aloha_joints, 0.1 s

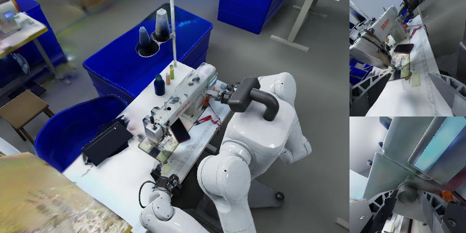R joints -130 -100 127 -119 60 34 32, 313 -304 129, 98 17 -11, -1 -51 -86, 42. L joints 136 -63 -120 -129 3 -26 -71, 225 177 125, 35 -77 -53, -86 -3 -52, 78. Camera -29 470 1091, 34 -47 -82, -82 -57 -1
[2.378, -1.096, -2.097, -2.245, 0.047, -0.446, -1.244, 0.99, -2.269, -1.738, 2.213, -2.078, 1.047, 0.592, 0.560, 0.53]

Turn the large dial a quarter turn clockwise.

[2.378, -1.097, -2.097, -2.245, 0.047, -0.446, -1.244, 1.00, -2.268, -1.740, 2.213, -2.078, 1.047, 0.593, 0.560, 0.40]
